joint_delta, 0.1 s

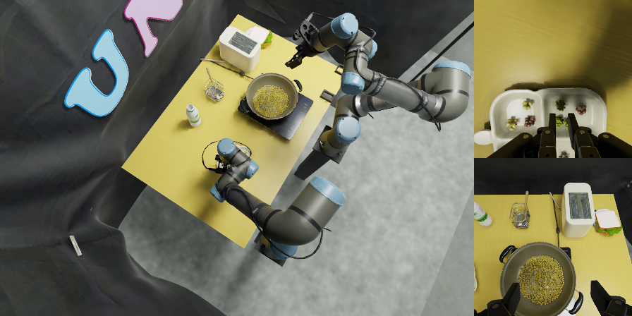R joints -73 -55 -111 -78 83 15, 379 -363 414, 47 0 -88, 0 -100 0, 87. L joints -99 -98 -127 -46 88 -119, 408 100 50, 0 0 -100, 94 35 0, 18. Camera 196 374 1440, 13 -22 -97, -85 -53 1

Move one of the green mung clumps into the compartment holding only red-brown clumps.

L505494491515500504501
